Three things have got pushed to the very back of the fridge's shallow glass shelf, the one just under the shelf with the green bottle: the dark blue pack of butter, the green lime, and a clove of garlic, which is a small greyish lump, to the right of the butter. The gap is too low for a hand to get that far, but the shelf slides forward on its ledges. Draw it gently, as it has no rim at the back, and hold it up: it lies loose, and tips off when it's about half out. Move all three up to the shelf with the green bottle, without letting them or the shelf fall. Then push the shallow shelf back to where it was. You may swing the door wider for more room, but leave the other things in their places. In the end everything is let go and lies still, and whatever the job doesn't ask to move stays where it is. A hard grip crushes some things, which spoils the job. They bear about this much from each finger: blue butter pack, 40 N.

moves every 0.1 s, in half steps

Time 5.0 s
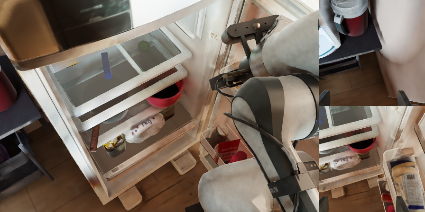C556 R543643365484588544595502532089e573628225 L392641338485589544594499533089e460592203

R501514496494500486460 L512502481495498509466
R504528495489500472460 L524504459493494517466
R506538493486500463460 L538508434488492528469
R508542494483500460460 L547508412485486535480
R510536495483502464460 L541506410488486534490
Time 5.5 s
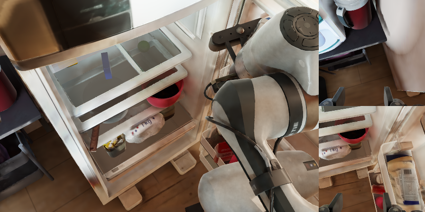C556 R543649364497592539594489533053e571622226 L398643332476590537594512533056e465599200

R513538498483502464460 L538506405489484538500
R515540498482502461460 L535508402488482542500
R513534498485502466462 L526508418492484535500
R518542501483502464471 L527510422491486539500
R524550505483500460481 L529512421488486542500e471618442
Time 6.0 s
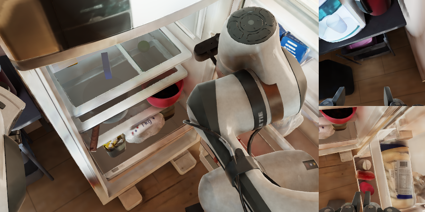C556 R545656364515594532590474535010e569613229 L404644319456586527587532537055e473619192

R535564508482500453491 L532518426482484547500e452590444
R542576514483498451500 L532520434482484549500
R531556515489498466500 L521514456488490534500
R530550519493498469500 L511520468485488535500e450494479
R531544522494498471500e473430548 L506526473481486536500e462462493
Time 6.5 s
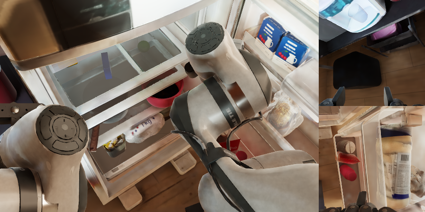C556 R552668365539589522580455540000e564599236 L410648309433574512572559538055e467628186

R531536524496500472500e471432548 L507544483475486543500
R525532522495500474500 L510558493472488546500
R517520522495502480500 L507574504472492546500
R513512520498502485500 L505586512473494542500
R509504519499502489500 L506580516480498532500
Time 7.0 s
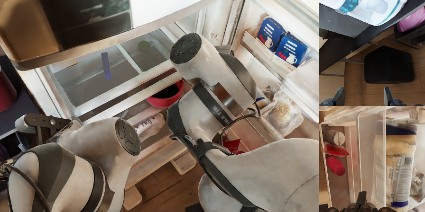C556 R556674366550585518573447543000e561590243 L411658307415553498550581530055e467618190

R507498519501502490500 L512586524483504528500e528406562
R505494520501500490500 L516588532486510525500e532412568
R505492520501500490500 L521592535488514526500
R506492521501502490500e489470532 L531594538491520524500
R506492521501502490500e488468534 L541594539494524521500
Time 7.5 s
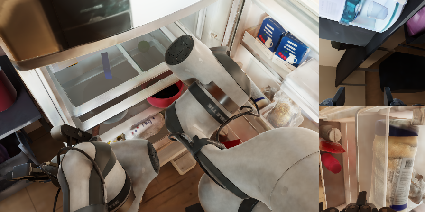C556 R557675367555582517570444545000e559586247 L413672313407535502535592520055e473606199

R506494521500502492500 L545586538497526518500
R505494518498502493500 L556580537498530514500
R509492519498502491500 L564578538500532513500
R511492518500502492500 L559566532501530511500
R520490518499502489500 L564566531502532509500
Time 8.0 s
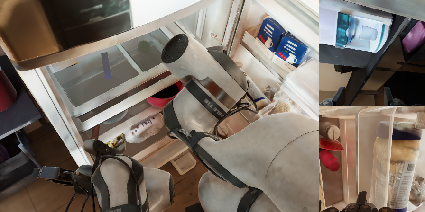C556 R557676368557581514568444547000e558582251 L421686320405525521528595512055e478602205

R530488517498502487500 L568566532502534509500
R535486516498502487500 L562558529502530507500
R546484515494502486500e486480525 L566556530504532507500
R556480514492502485500e487482523 L570556531504534507500
R559478513491502487500 L566550530504532507500
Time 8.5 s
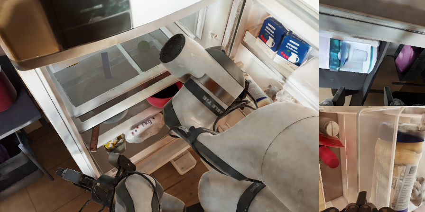C556 R559677368560579512566443549000e557580254 L432696324411521540525597507055e481606205

R568478516491500489500 L569548535504534507500
R574478518489498488500 L573546542505536510500
R572478517488496490500 L570540546505536510500
R575478520490496491500 L574540553507536510500
R575478522492494493500 L576540560507538510500
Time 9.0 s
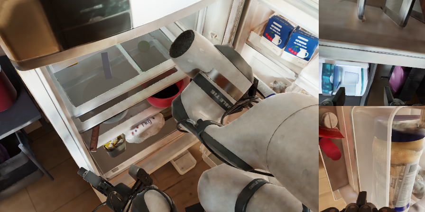C556 R567677368562578508563444554000e556579256 L444706329421518558523597501055e483613203

R572478523493494496500e494496505 L577542564507538510500
R567480528496492499500e499498504 L572542575505536510500
R564482531498492501500 L565542584505534510500
R559484534499492502500 L561544591505532510500
R545484530502492501500 L543532573506524508500
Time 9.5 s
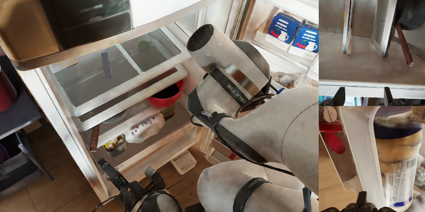C556 R576676370561579506562447558000e557578257 L456714339433516573520598496055e489625202

R543484529504494501500 L533530579504522507500
R540484528505494504500 L529532588502522507500
R539486530505494506500 L528536598500522506500
R534486527505494504500 L521530579502518507500
R532484526507496504500e507504496 L515530584500516506500
